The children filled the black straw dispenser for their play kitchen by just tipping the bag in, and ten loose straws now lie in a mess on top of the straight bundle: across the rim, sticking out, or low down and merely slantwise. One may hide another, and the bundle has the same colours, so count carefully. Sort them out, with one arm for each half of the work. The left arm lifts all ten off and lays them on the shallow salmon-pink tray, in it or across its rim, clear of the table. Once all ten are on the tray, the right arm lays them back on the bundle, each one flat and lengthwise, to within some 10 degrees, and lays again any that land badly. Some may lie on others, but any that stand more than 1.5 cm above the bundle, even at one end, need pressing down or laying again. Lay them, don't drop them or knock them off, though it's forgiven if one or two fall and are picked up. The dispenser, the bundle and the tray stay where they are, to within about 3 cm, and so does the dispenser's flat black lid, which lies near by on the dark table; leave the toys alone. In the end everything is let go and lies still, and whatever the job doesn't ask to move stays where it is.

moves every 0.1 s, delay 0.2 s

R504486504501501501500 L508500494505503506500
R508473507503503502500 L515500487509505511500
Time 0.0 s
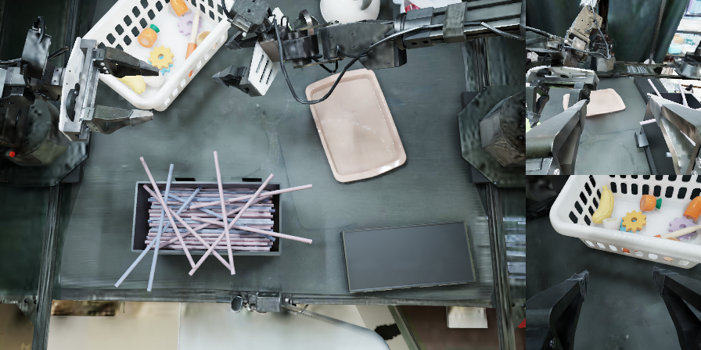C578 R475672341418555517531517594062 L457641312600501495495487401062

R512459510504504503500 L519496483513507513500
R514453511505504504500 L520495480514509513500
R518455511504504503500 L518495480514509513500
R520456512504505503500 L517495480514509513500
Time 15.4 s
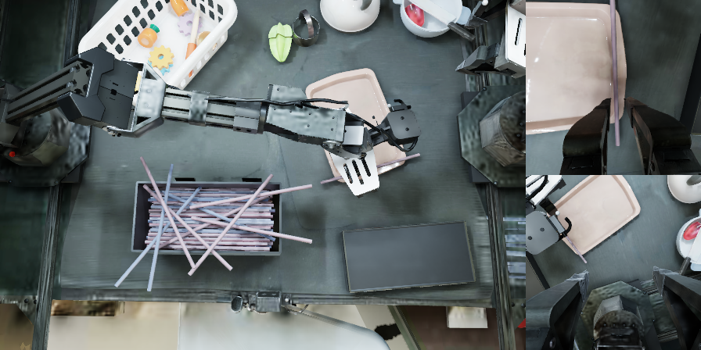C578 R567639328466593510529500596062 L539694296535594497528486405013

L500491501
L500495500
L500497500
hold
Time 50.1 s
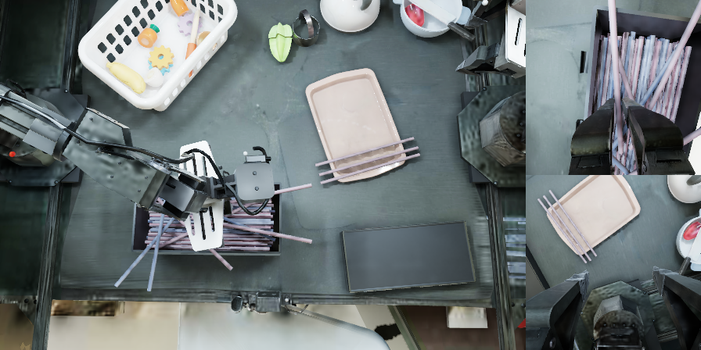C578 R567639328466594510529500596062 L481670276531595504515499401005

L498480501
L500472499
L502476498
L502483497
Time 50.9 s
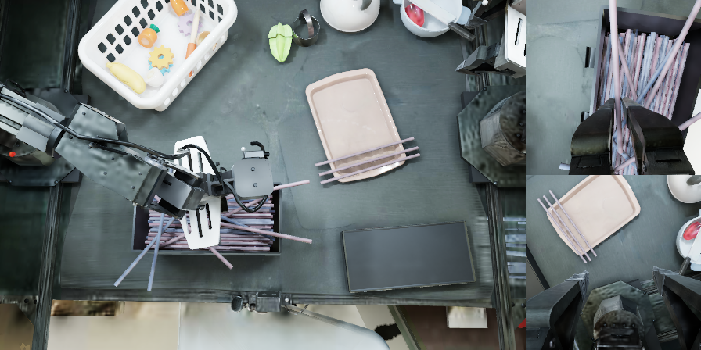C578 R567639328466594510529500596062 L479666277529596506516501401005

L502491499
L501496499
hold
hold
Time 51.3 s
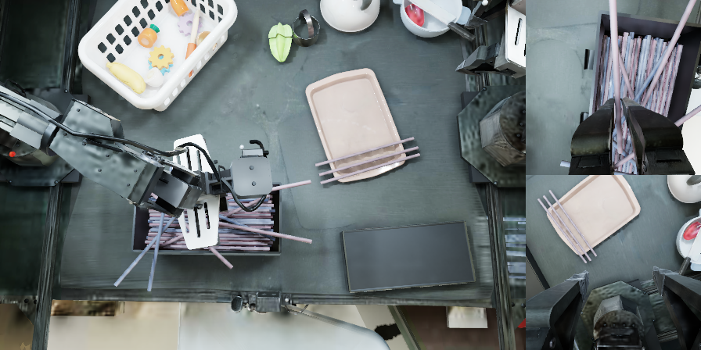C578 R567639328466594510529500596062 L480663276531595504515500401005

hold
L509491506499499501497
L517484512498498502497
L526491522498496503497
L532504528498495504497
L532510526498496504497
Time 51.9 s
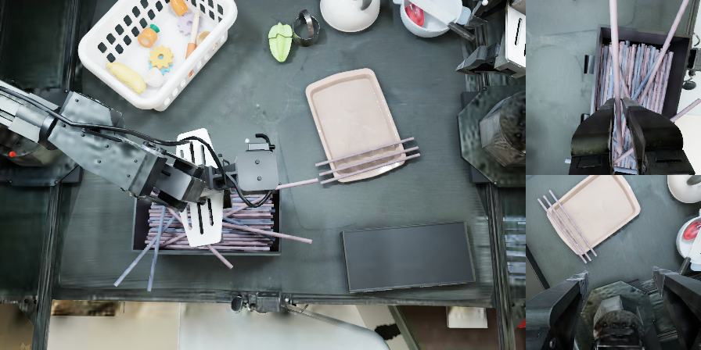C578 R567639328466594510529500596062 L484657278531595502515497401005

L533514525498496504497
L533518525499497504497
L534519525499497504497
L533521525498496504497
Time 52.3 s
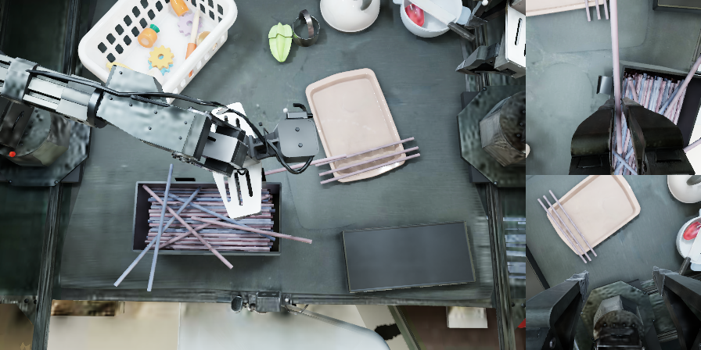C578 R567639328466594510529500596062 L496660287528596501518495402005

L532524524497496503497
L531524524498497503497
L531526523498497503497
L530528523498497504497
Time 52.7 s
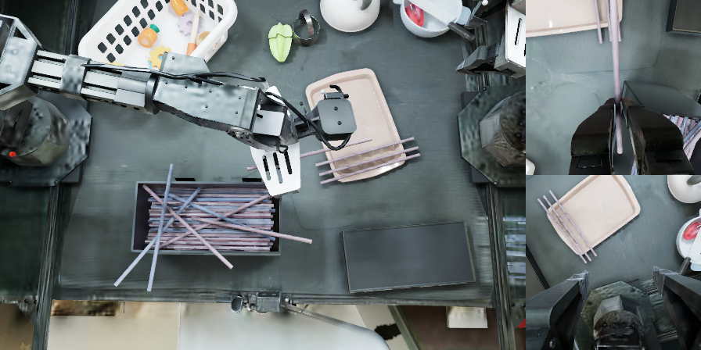C578 R567639328466594510529500596062 L507666294526597499521494402005

L529529522497496504497
L528532521498496503497
L527532520498497503497
L526533518497497503497
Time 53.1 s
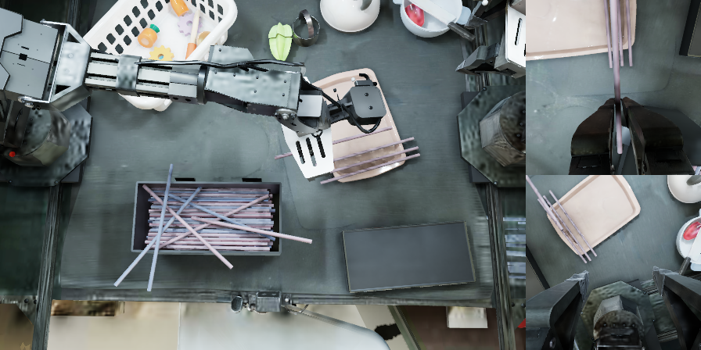C578 R567639328466594510529500596062 L518674301523597497524492403005

L524535517497497503497
L522537516498497502497
L519535514498497502497
L517535511
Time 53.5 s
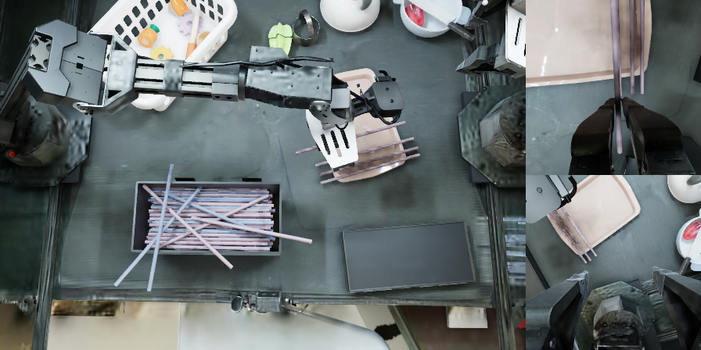C578 R567639328466594510529500596062 L527686305521598495526490404005

L515538509
L510526507
L506520505
L506518505
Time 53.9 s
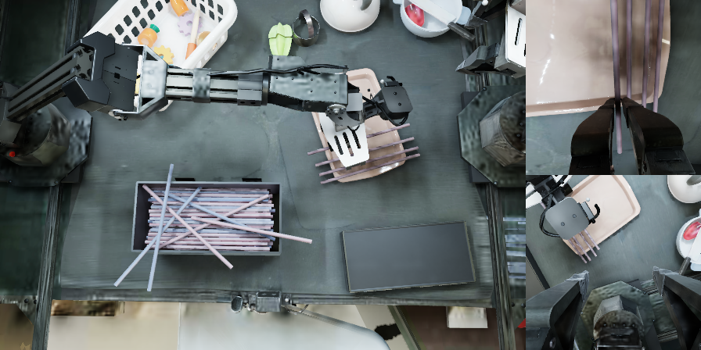C578 R567639328466594510529500596062 L532697307519598495527489404005

L504515505
L501510505
L500504505
L500503504
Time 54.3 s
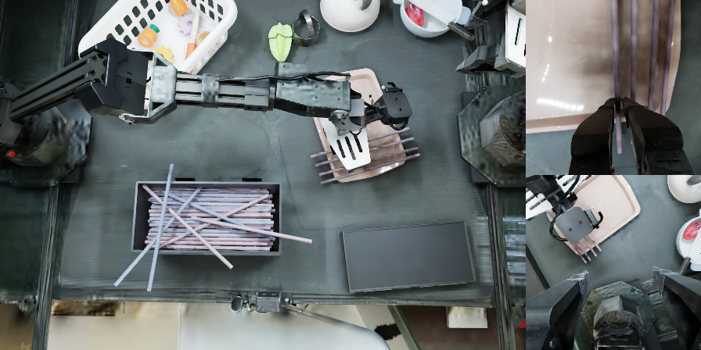C578 R567639328466594510529500596062 L533701307520598495527489404005

L499503505500499501514
L499503505500499501509
L498496505500500501505
L497489504
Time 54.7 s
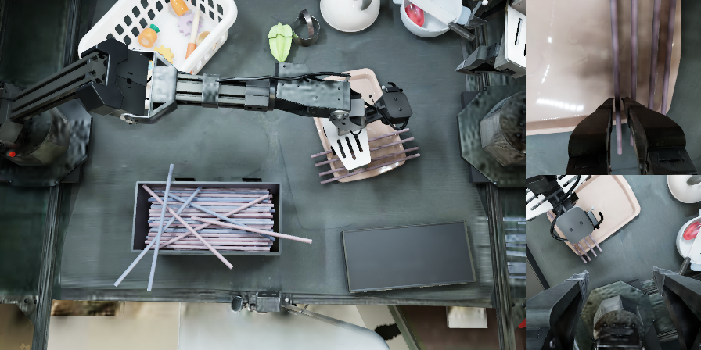C578 R567639328466594510529500596062 L533701307520598495528489404014

L495475503
L495463502
L498464501
L501472501500499497500
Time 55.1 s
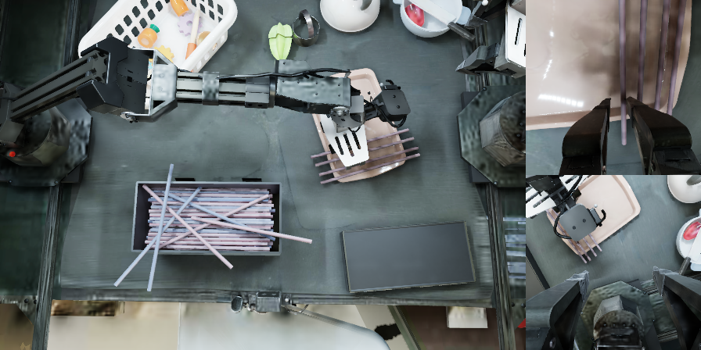C578 R567639328466594510529500596062 L531699309516599495528490404013

L502482501500499497500
L502485501500500497500
L502485501500500497500
L502486500
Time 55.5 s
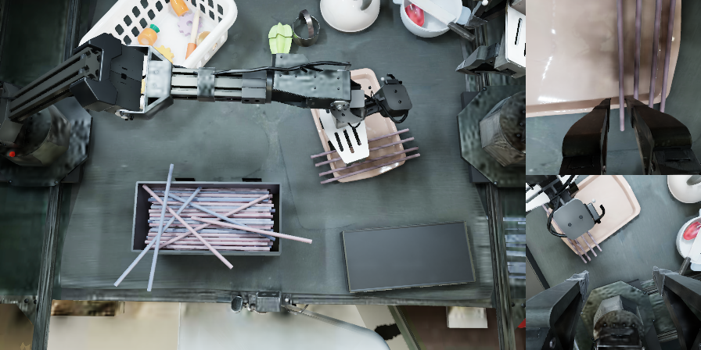C578 R567639328466594510529500596062 L531696309517598495528490404013

L501489501
L500495501
L500497500
hold
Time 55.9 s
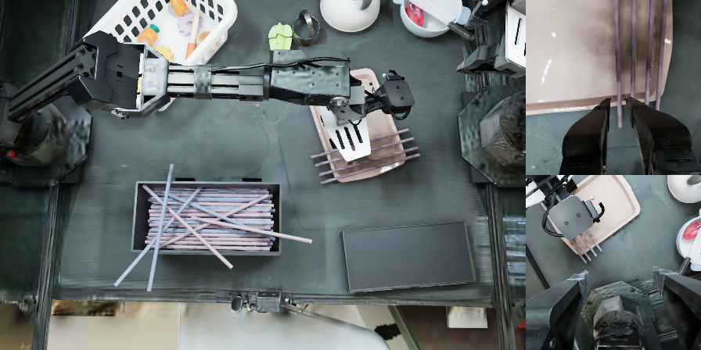C578 R567639328466594510529500596062 L531692309519598495527489404013

hold
L490493496500508500500
L480488492501516500500
L474481488501520499500
L473481485501522499500
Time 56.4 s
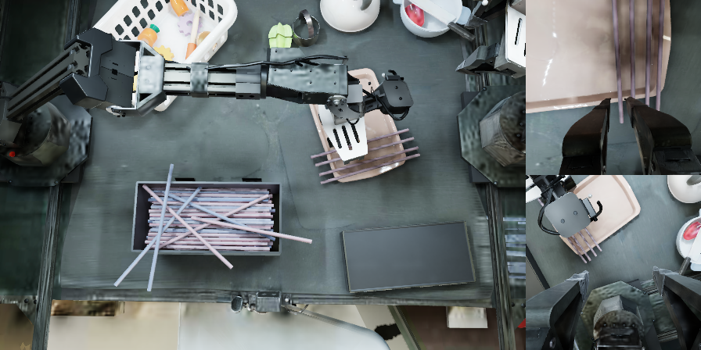C578 R567639328466594510529500596062 L528690309519598494519490402013

L471483483501523500508
L471485481501523501508
L471486480501523501505
L471485481501523500500
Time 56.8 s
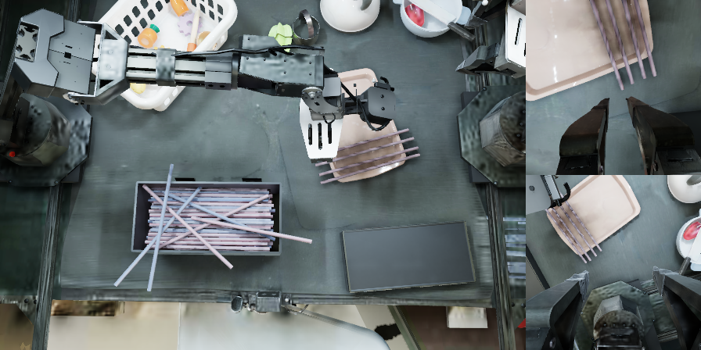C578 R567639328466594510529500596062 L518682306518598491492492401020

L470486482501523500500
L470487482501522501500
L470488481501522501500
L469488481501523501500
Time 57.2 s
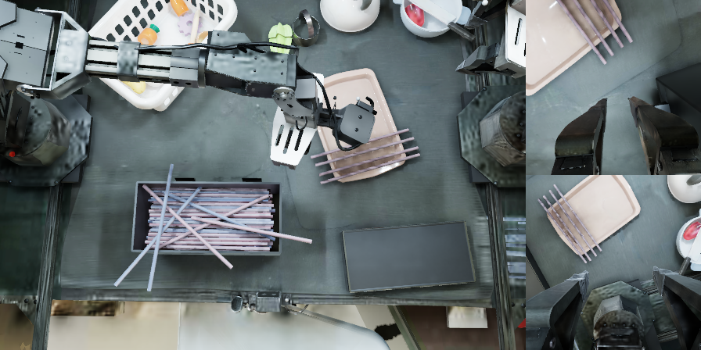C578 R567639328466594510529500596062 L508675302516598488464495407021

L468489481501523502500
L469490482501523502500
L468492481501523502500
L468493481501523502500
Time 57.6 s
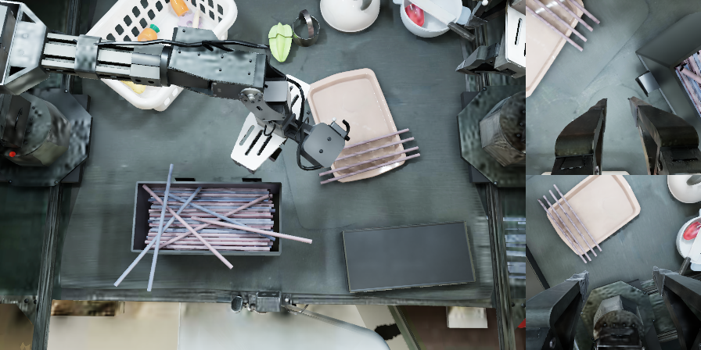C578 R567639328466594510529500596062 L498668298513598486440497420021

L468493481501523502500
L467495481501523502500
L467497482501523502500
L466499481501523503500
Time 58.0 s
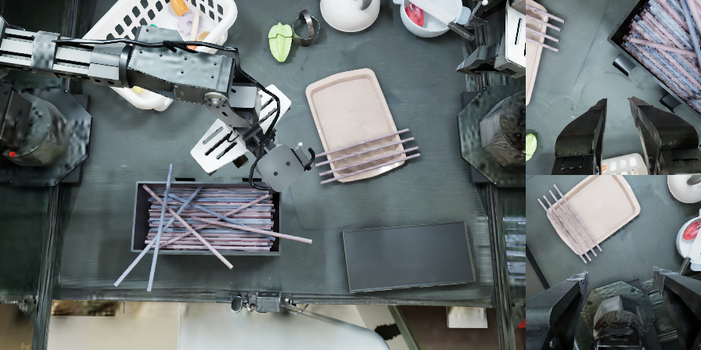C578 R567639328466594510529500596062 L487662293510598485420499440021

L466500481501523503500
L465502481501523503500
L465504481502523503500
L465506480502523503500
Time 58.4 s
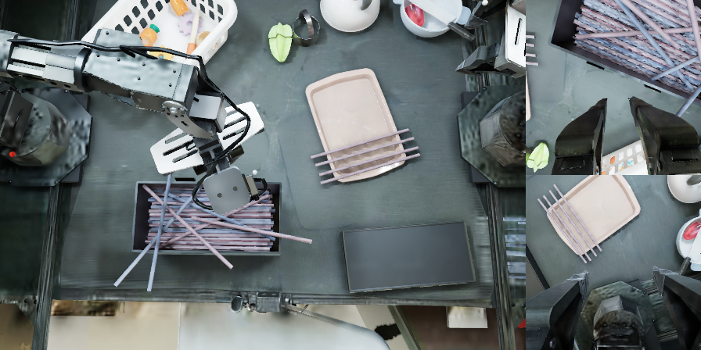C578 R567639328466594510529500596062 L475659289507599485406501465021

L468508482502521503500
L472509484502519503500
L477510487502516504500
L485511490501510504500
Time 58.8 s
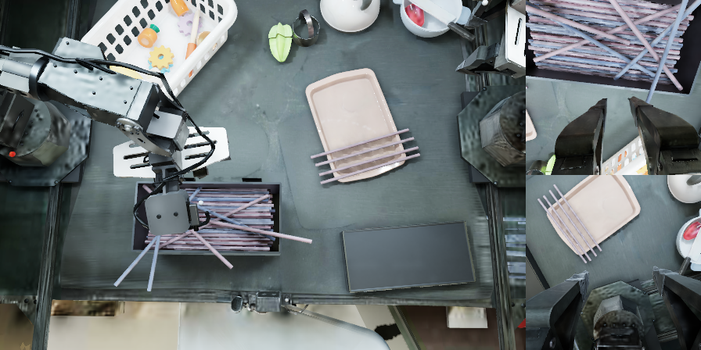C578 R567639328466594510529500596062 L464657284504599485401503490021

L487511491501508504500
L489511492501507504500
L488511491501508504500
L489511492501507504500
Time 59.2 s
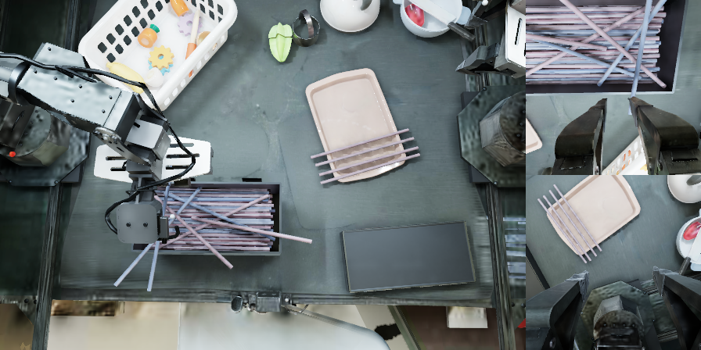C578 R567639328466594510529500596062 L460657283503599486400503501021

L490511492501507504500
L490511492501507504500
L490512492502507504500
L492511493501505504500
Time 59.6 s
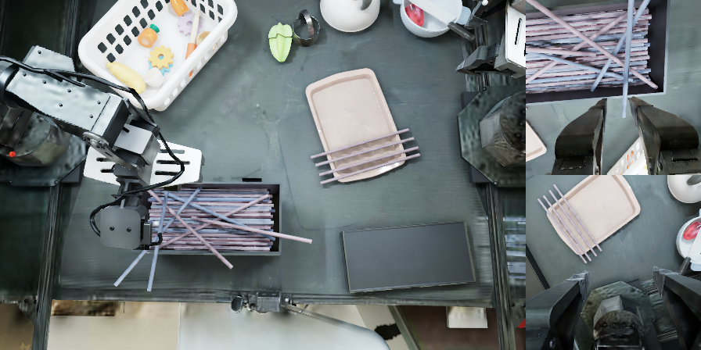C578 R567639328466594510529500596062 L457657281502599486400503508021

L494511494501503504500
L497511496501502504500
L498511495501502504500
L497512495501501504500
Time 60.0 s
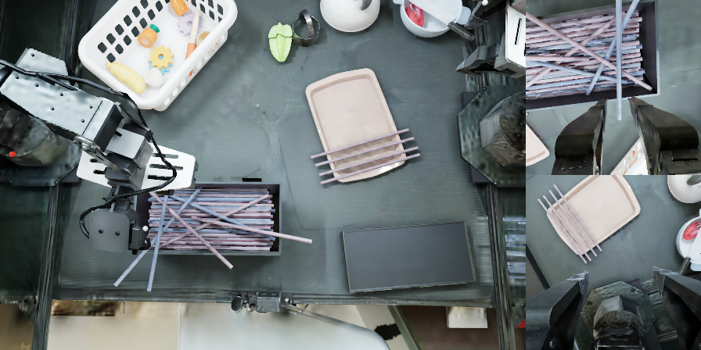C578 R567639328466594510529500596062 L456657281502599486401503511021

L497511495501501504500
L499510496501501504500
L499508497501501503500
L500505499
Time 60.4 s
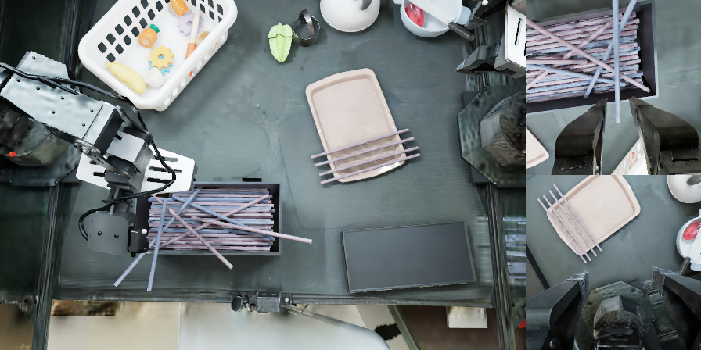C578 R567639328466594510529500596062 L455659280500599487401501513021

L500502499
hold
hold
hold
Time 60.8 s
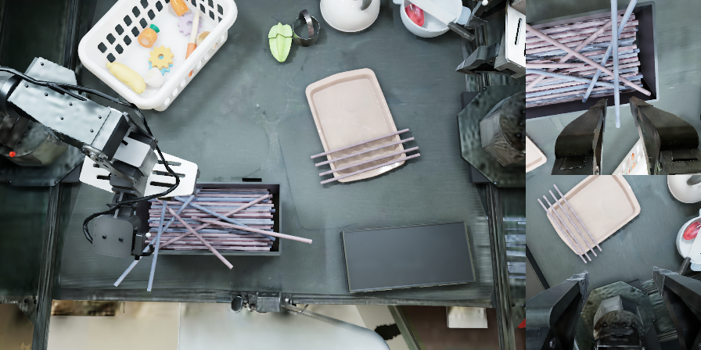C578 R567639328466594510529500596062 L455660280498599487401500513021

hold
L500512500
L501523501
L501519501
L501514501
L500512501
L501508500
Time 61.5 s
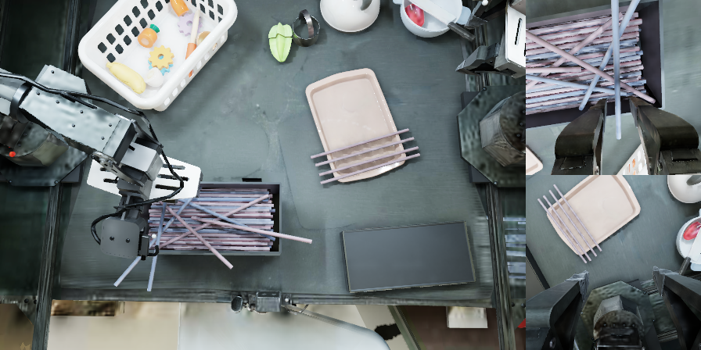C578 R567639328466594510529500596062 L455666280498599487401499513021

L500503500
L500500500
hold
L500499500
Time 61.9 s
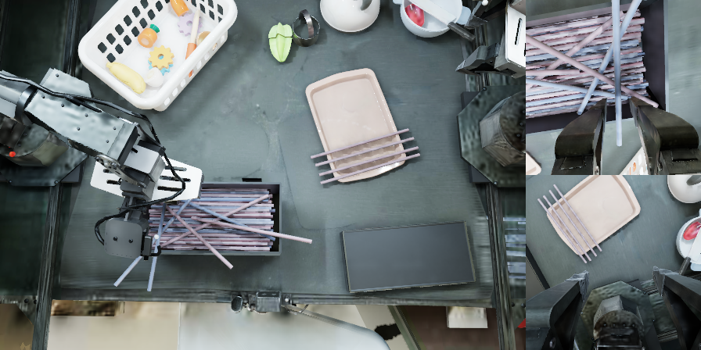C578 R567639328466594510529500596062 L455668280498599487401499513021

L501498500
L500498500500500500480
L501498500500500500480
L501492500499500500492
L501486500
L502479500
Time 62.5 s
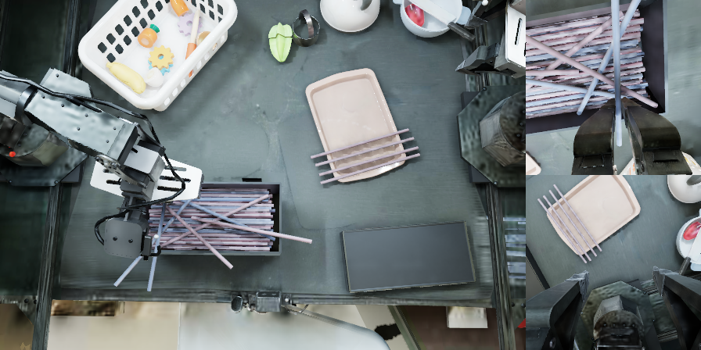C578 R567639328466594510529500596062 L454667280497599487401499513002

L502473500
L503479500
L502486501
L502492501
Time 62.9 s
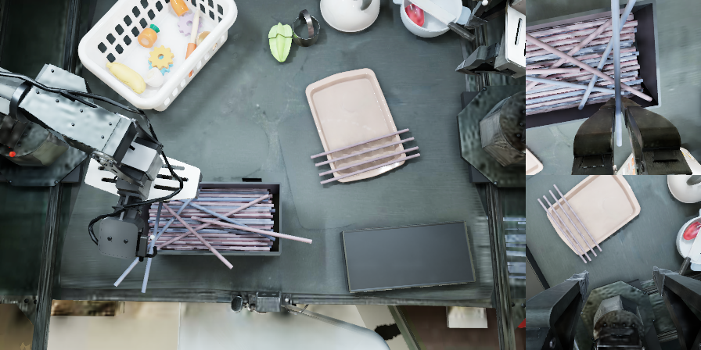C578 R567639328466594510529500596062 L454662279495599488401497515002

L502493501
L502493501
L502493501
L502495501
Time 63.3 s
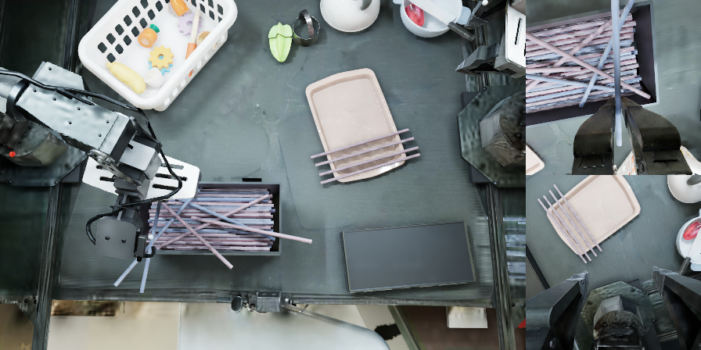C578 R567639328466594510529500596062 L454661279496599487401498515002

L502497501
L502498501
hold
hold
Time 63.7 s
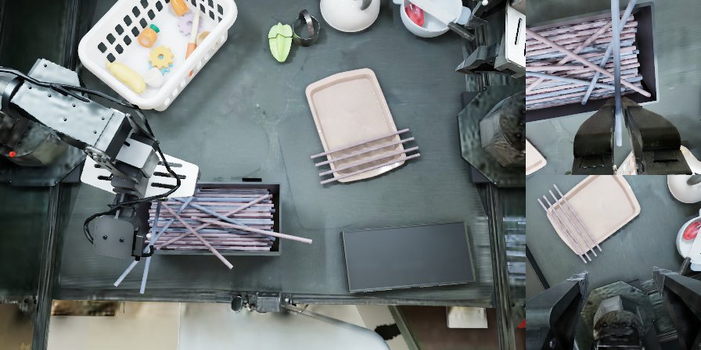C578 R567639328466594510529500596062 L455660279497599487401499514002

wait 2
L512498506501492500499
L524496511501484500499
L533497516501480500499
L536500518500479501499
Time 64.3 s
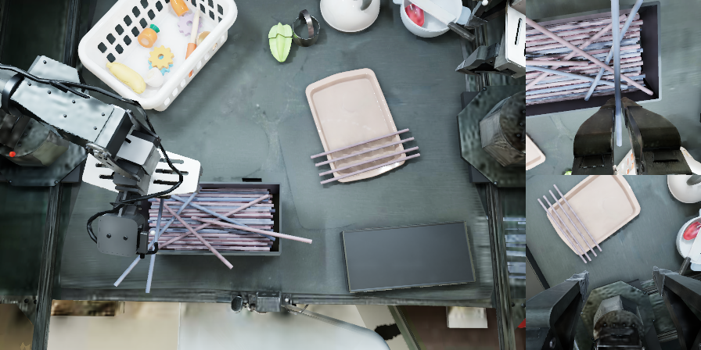C578 R567639328466594510529500596062 L458658281500599486400500504002

L537501518500479501499
L537503518500478501499
L537504517501479501499
L537505517501479501499
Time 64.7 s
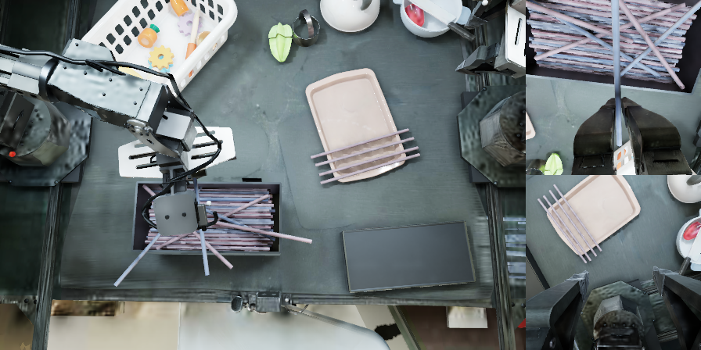C578 R567639328466594510529500596062 L471657287503599486403500477002

L537506517501479500499
L537507518501479500499
L537509518501479500499
L536510518500479500499
